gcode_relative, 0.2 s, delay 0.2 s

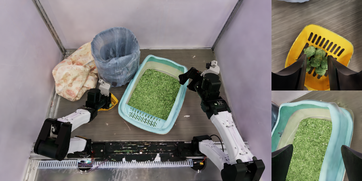R 320 -250 249, 93 9 -36, -9 -89 -44, 87. L 300 205 40, 72 -30 -63, -39 -92 0, 35. Camera -154 28 978, 49 0 -87, -1 -100 0

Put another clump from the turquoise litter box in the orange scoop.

T2 G91 G1 X12.1 Y-36.3 Z54.5 A-1.7 B-5.7 C-3.9 S35.5
